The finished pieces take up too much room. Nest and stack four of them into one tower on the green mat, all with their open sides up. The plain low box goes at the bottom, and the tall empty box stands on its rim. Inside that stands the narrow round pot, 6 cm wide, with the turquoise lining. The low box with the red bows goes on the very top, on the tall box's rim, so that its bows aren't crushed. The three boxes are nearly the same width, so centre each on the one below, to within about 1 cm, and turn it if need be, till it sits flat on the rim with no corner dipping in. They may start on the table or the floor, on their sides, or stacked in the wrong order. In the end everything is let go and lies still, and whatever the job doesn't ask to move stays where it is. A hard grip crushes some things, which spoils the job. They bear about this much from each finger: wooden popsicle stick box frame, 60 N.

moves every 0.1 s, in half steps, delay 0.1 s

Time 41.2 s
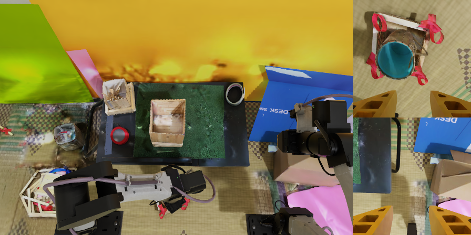C565 R590674312498591540600502499035 L500730278499600501555501417030

R524494496504516500500
R522492494504516500500
R522492494502516500500
R523494494502516500500
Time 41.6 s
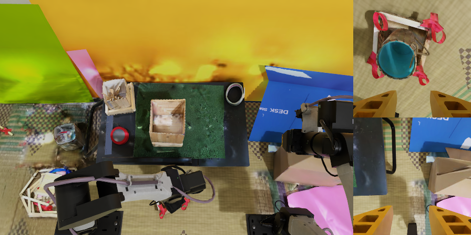C565 R593674312501591541600502493035 L500730278499600501555502417030

R518494496502514500500
R512492497504510500500
R508492497504508500500
R508492497504508500500
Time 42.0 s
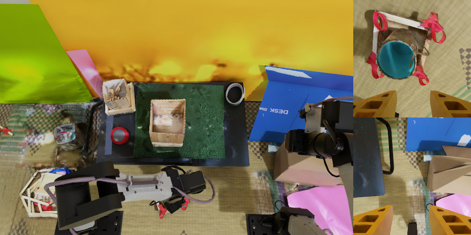C565 R595674312502591540599502489035 L500730278498600501555502417030

R508494497504506500500
R506492497504506500500
R506492497504506500500
R506494497502506500500
R506494497502506500500
R506494497504506500500
R506494497504506500500
R506494497502506500500
R506494497502506500500
R506494499502506500500
R506494499502506500500
R506494497502506500500
R506494499502506500500
R506494499502506500500
R506494497502506500500
R506494497502506500500
R506494499502506500500
R506494499502506500500
R506494499502506500500
R506494499502506500500
R506494497502506500500
R504494500
R502494500
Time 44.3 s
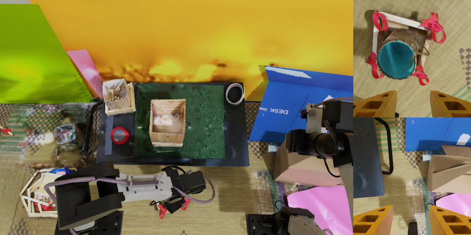C565 R595674312503591540599502488035 L500730278498600501555502417030

R502494500
R502494500 L504520500
R502494500 L510542501
R502494500 L506558499498500500500
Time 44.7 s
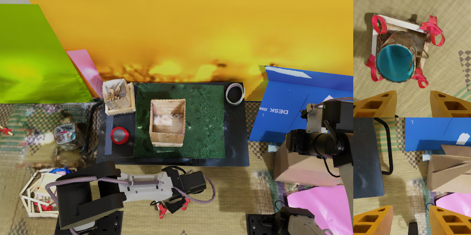C565 R595674311503592540599502487035 L501732278500600502555501417030

R502494500 L500564496
R502494500 L497562494
R500494500 L495560494
R500496500 L495550494
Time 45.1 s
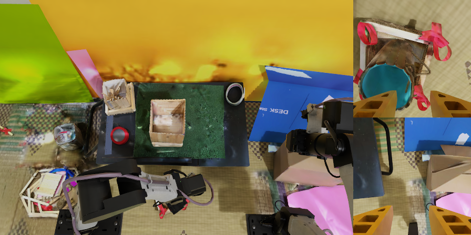C565 R596674311503591541599502487035 L502743278500600502555501417030

R500496502 L495538494
R500496502 L497520494496498500500
R500496502 L499508494
R500496502 L500502496
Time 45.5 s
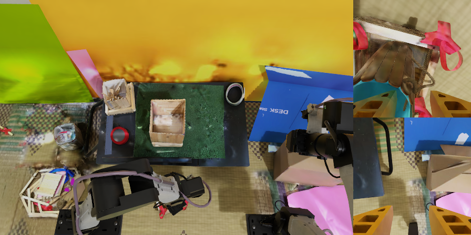C565 R596674311504591541599502486035 L502749278499600501555502417030

R500496502 L500502500498500500500
R500496502 L500502498498500500495
R500496502 L500502498498500500495
R500496502 L500500500498500500492
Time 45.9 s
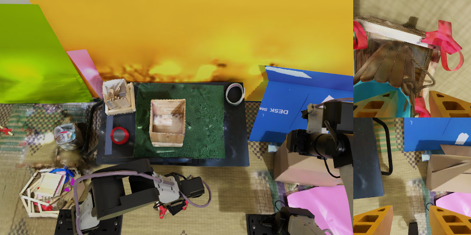C565 R596674311504591541599502486035 L501750278499600501556502417027

R500496502 L500500500498500500492
R500496502 L500500500498500500492
L500500500500500500492
L500500500500500500492
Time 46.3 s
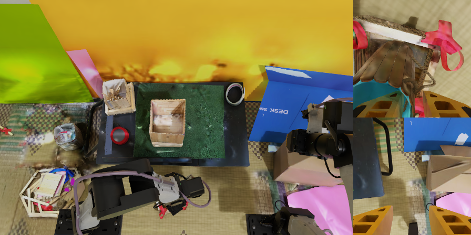C565 R596674311504591541599502486035 L501750278499600501556502417015

L500500500498500500494
L500500500498500500495
L500500500500500500495
L500500500500500500495
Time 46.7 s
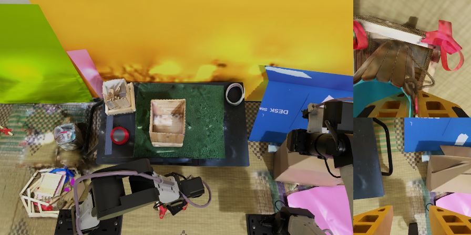C565 R596674311504591541599502486035 L501750278499600501556502417005

L500500500500500500495
hold
L514460503499500494506
L527422507501500490500
L533396509501500486500
